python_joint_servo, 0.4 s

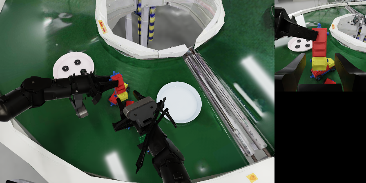R joints 28 96 -50 -36 -30 34, 395 -9 184, 68 68 -26, 69 -72 -8, 49. L joints -18 99 -67 -89 35 -105, 435 44 190, 53 -76 -38, -59 -65 48, 29. Camera 168 -115 748, 41 13 -90, 27 -96 -1
right.servo_j([0.485, 1.674, -0.874, -0.622, -0.515, 0.595])
right.gripper.move(0.049)
left.servo_j([-0.308, 1.732, -1.164, -1.545, 0.613, -1.839])
left.gripper.move(0.029)

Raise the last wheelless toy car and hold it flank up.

right.servo_j([0.489, 1.707, -0.907, -0.613, -0.539, 0.598])
right.gripper.move(0.050)
left.servo_j([-0.308, 1.732, -1.164, -1.545, 0.616, -1.839])
left.gripper.move(0.000)
